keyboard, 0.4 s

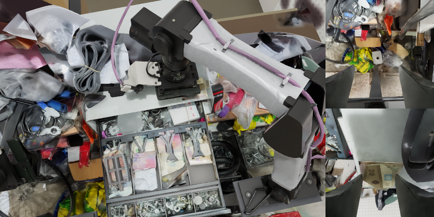R 43 594 297, -2 100 2, -17 -2 99, 50. L -346 571 107, -10 67 73, 98 -5 17, 68. Camera 1916, -3 93 37, 100 4 0

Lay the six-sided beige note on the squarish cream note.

R> a1 r1 x8
